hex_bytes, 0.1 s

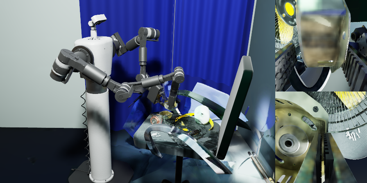R 216 692 1599, -11 95 28, -24 25 -94, 3. L 186 679 1653, 62 40 -68, 27 -92 -30, 49. Camera 884, 0 34 94, 100 0 0

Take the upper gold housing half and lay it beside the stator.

800800800800800800FFF81481C7747E280481867D
